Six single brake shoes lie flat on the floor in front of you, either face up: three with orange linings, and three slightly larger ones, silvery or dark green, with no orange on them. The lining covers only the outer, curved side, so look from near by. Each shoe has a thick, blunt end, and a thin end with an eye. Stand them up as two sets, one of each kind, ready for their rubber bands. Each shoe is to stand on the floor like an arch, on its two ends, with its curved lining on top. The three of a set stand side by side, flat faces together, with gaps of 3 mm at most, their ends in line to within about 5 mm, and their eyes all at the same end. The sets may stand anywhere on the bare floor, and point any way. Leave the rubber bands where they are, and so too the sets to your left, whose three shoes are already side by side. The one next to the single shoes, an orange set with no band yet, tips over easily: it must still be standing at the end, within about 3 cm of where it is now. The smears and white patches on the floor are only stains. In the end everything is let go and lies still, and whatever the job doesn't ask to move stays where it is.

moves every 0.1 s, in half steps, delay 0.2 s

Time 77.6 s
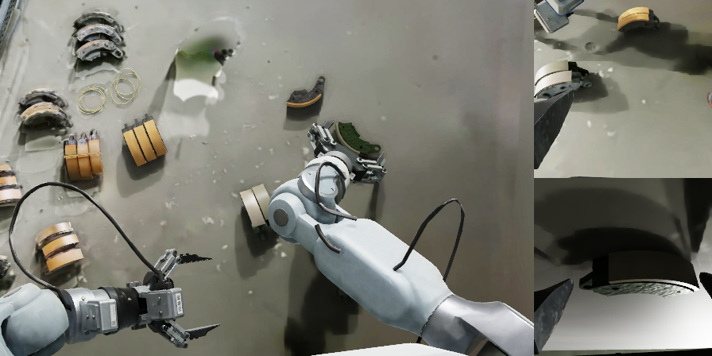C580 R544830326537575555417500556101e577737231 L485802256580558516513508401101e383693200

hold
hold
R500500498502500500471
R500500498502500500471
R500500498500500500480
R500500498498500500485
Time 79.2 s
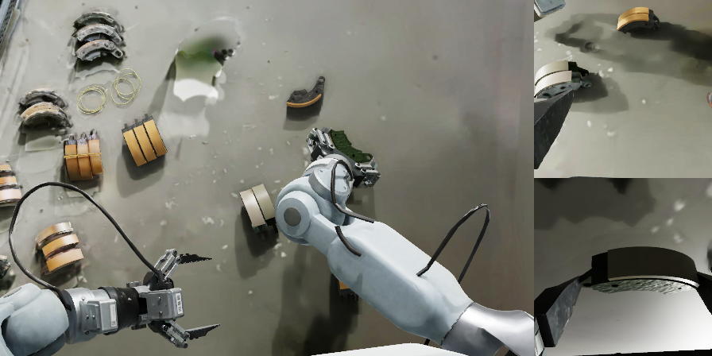C580 R538823320524584548419489558089e585736226 L485802256580558516513508401101e383693200

R461486471488504533490
R463490469486506533490
R465490474486506533490
R465492474486506533490e522494489
R467496474484506530490e519494492
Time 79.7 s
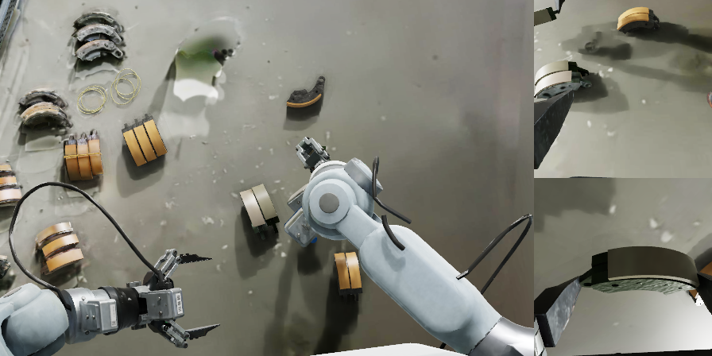C580 R527821311498594535428474564089e590735221 L485802256580558516513508401101e383693200

R467498474484506528490
R465500474482506530490
R465504472480506530490
R473510477481508528490
R475514477479506528490
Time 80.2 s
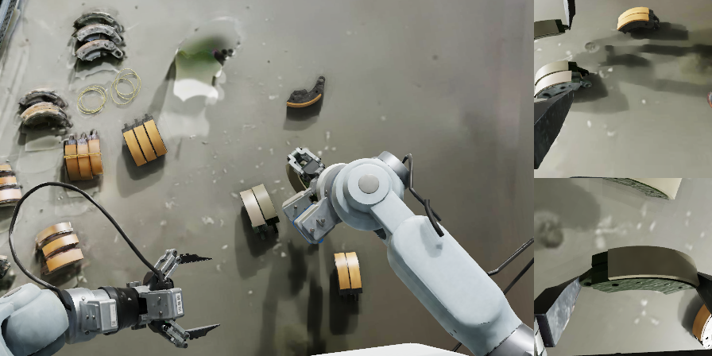C580 R518821303473594520440468573089e592734219 L485802256580558516513508401101e383693200

R482514482477506525490
R487512490477506525490
R488508497479506526490e505500527
R494510497477506523490e506498533
R498512498475504521490
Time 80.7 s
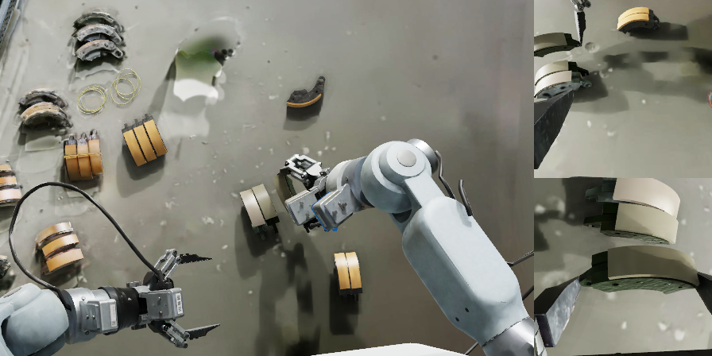C580 R511824297448585500453471583089e590735222 L485802256580558516513508401101e383693200

R498512500473504523490
R496510500473506523490
R498512500473506521490
R498512500478502517490
R500512504480502516490e497494556
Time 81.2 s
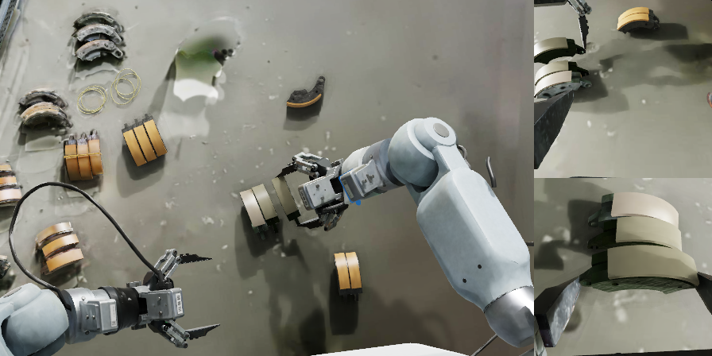C580 R510826295433572484460483590089e589735230 L485802256580558516513508401101e383693200

R497506506489502509490e505492539
R506508503
hold
hold
R498498502
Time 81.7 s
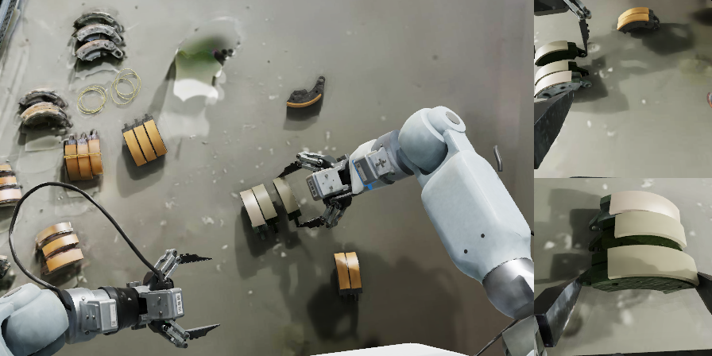C580 R510828295428566478461488591089e588734238 L485802256580558516513508401101e383693200

hold
R492502499498500500490
R488506499496498500490
R486508496
R492506497498498498490e508494519
R493506495e512494516
R493506495
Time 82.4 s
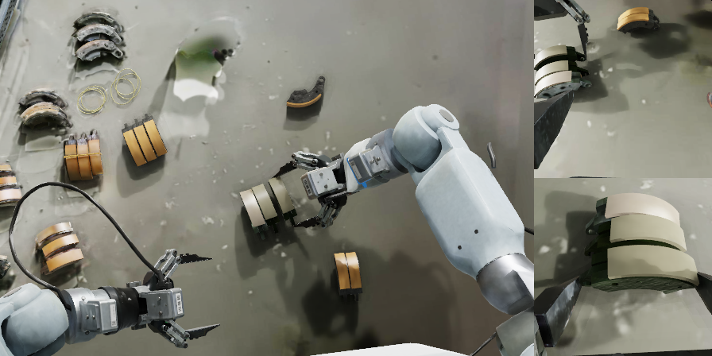C580 R507829295428566477461490592089e587734239 L485802256580558516513508401101e383693200

R493504495
R494502497
hold
Re507496507
Re507496507
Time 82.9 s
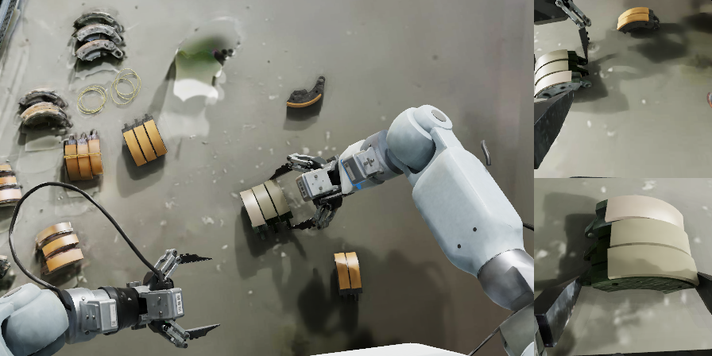C580 R507830294429566476460490591089e588734241 L485802256580558516513508401101e383693200

hold
hold
hold
R502500500498500500514
R502500500500500500514
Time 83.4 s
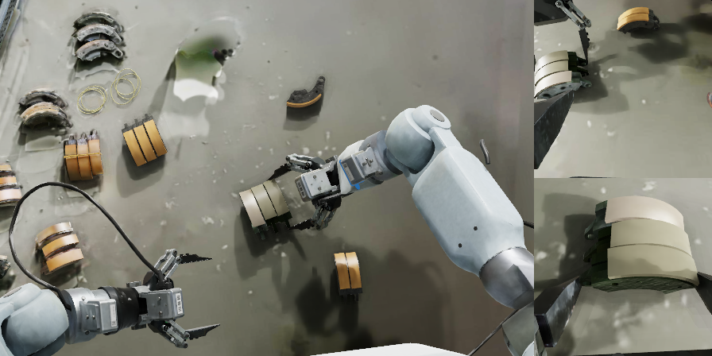C580 R506830294429566476460490591090e589733242 L485802256580558516513508401101e383693200

R500502500500500500511
hold
R502502496
hold
hold
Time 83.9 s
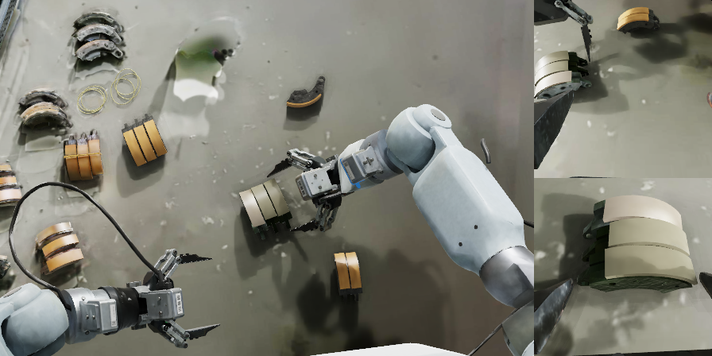C580 R506830295429566476461490591101e590733242 L485802256580558516513508401101e383693200

R510488499
R518474502
R521466511510496501500
R518464514520492502500
R514466518528490501500
R511468524532488500500
R509472527534484500500
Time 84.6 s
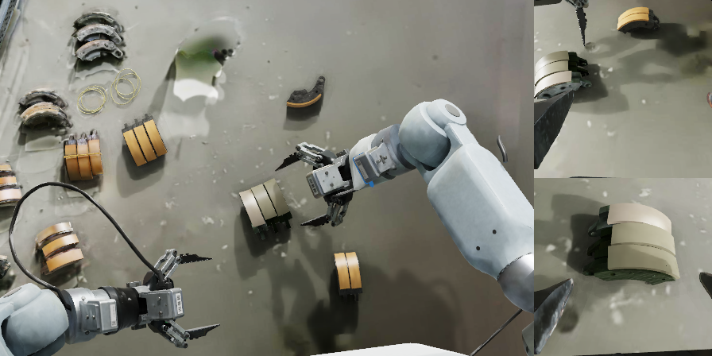C580 R511822299430569482455477586101e596731239 L485802256580558516513508401101e383693200

R508476531534484500500
R506480531532484500500e534482506
R506482531532484498500e535480510
R510486535533482496500
R506484537532482498500
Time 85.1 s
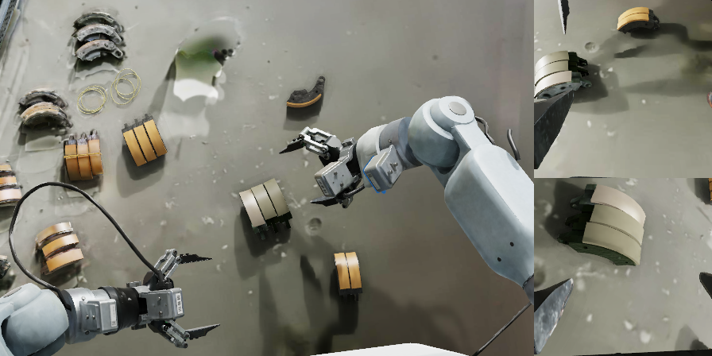C580 R514817306432573494445455571101e603728238 L485802256580558516513508401101e383693200

R505488539533484496500
R505490539533484494500e528478521
R503492539531484494500e531474530
R507496541531482492500
R503496539531482492500
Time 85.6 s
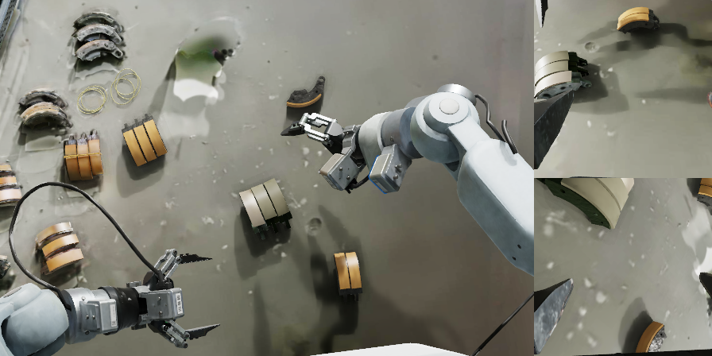C580 R516815317436576507434440545101e609724242 L485802256580558516513508401101e383693200

R503496539531482492500
R503500539531482490500e518478532
R505502541529484489500e520474539
R506504537530482487500
R506508537530482487500
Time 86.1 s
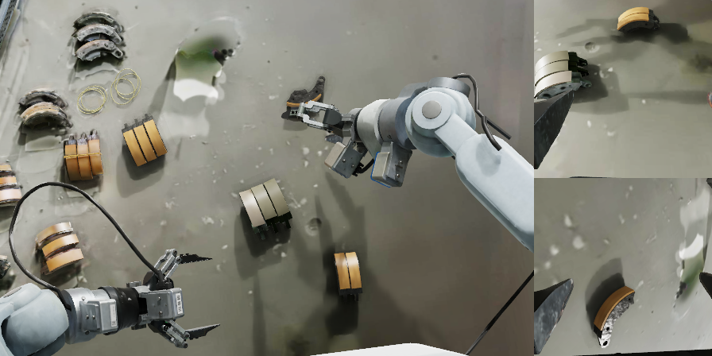C580 R517814328440578519424437516101e612720248 L485802256580558516513508401101e383693200

R508512537528482485500
R509514539528484485500
R506514537528484485500
R504518531526482483500e495492528
R501516526526482483500e495492524
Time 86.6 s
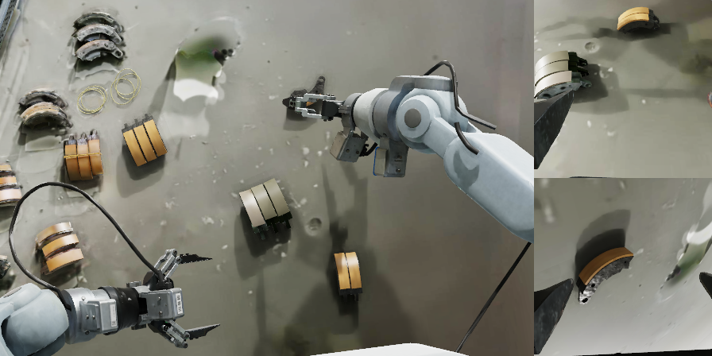C580 R519817338446578532416448487101e612718253 L485802256580558516513508401101e383693200

R501514522526482483500
R501516512524484481500
R501514510524484481500
R499512508524482481500
R499512506524482481500
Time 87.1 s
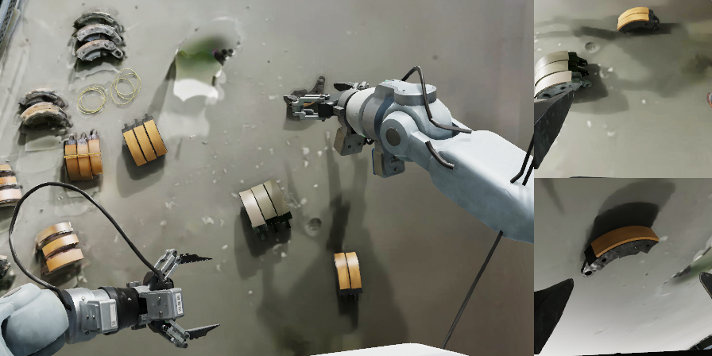C580 R520821344454578543413469463101e611717257 L485802256580558516513508401101e383693200

R500512504525484479500
R500512504525484477500
R498512502518486482500
R498512502514488486500
R502508502509494491500
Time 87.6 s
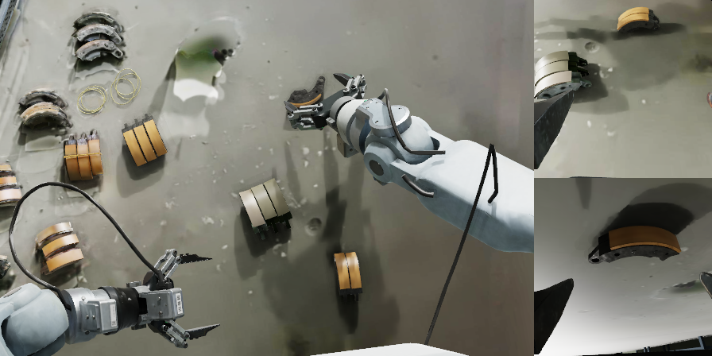C580 R520823345461575553416495446101e609717259 L485802256580558516513508401101e383693200

hold
hold
hold
R495510505
R493516509
R495512505
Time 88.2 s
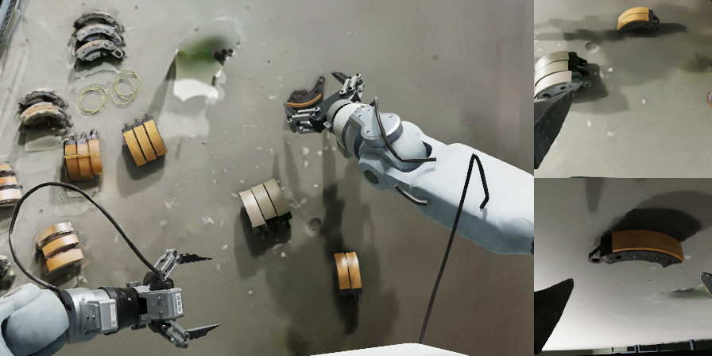C580 R520825346462574555417500444101e607718260 L485802256580558516513508401101e383693200

R500510504
R500512502
R500516500
R502516500
R500516500
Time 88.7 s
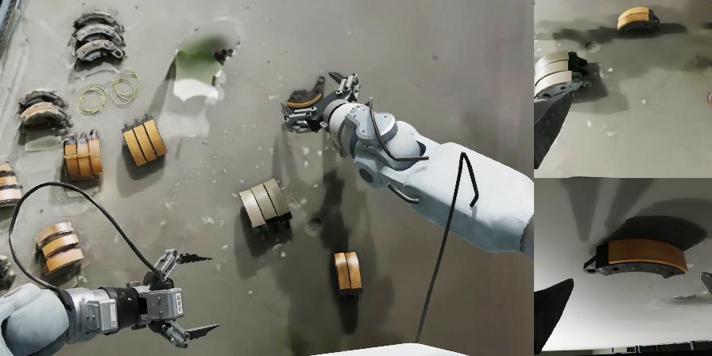C580 R519828347462574555417500444101e605719260 L485802256580558516513508401101e383693200

R500512500
R500508498
hold
hold
hold
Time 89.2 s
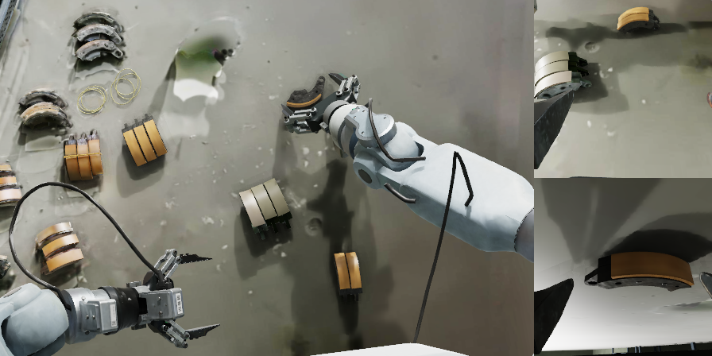C580 R519830347463574555417500444101e603720260 L485802256580558516513508401101e383693200

R500500498500498500467
R500500498500498500467
R502500500500500500476
R502500502500500498486
R502500502500500498485
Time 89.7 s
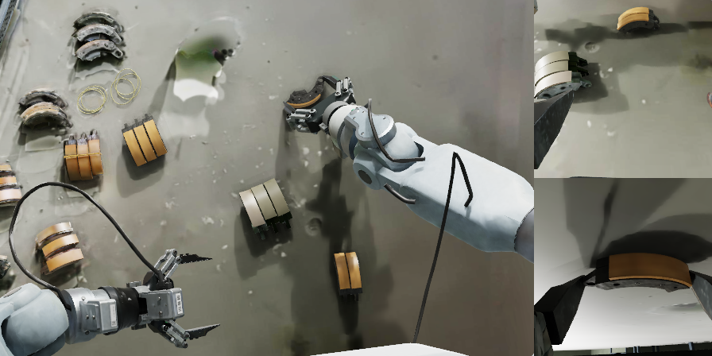C580 R519830347462574555418500443084e604720260 L485802256580558516513508401101e383693200

R502500500500500500485
R504480497
R505458495
R506446481495506507490
R506442466490510515490
R516454452483514520490
R518460448481518524490
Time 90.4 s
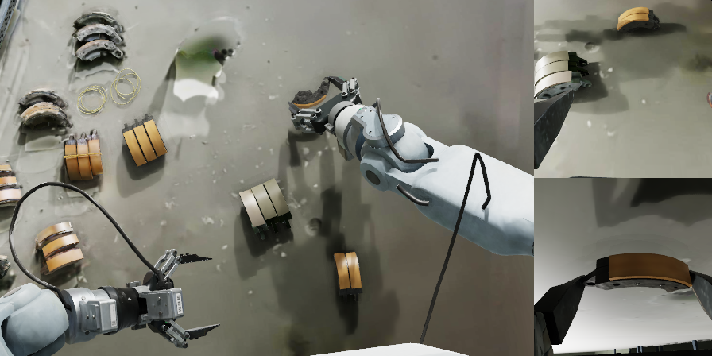C580 R522822342461575553416495447084e611717257 L485802256580558516513508401101e383693200

R519466446481518524490
R519470446479518524490
R523474444479520524490
R525478445479520524490
R523482440477518521490
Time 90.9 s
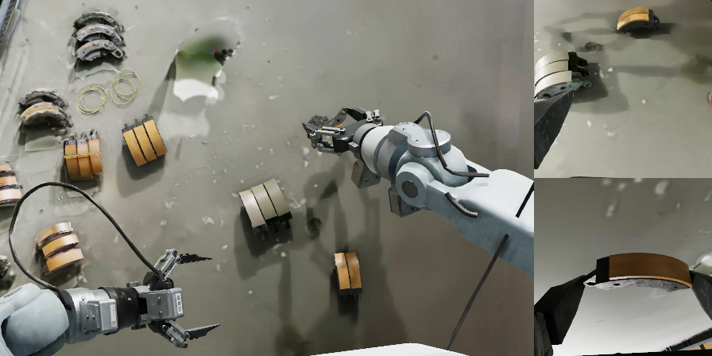C580 R528816328455576546412468466084e623711247 L485802256580558516513508401101e383693200

R523484442478518519490
R523484444477518521490e530480455
R523488442477520521490e528478455
R527492441476520517490
R526494439476518517490
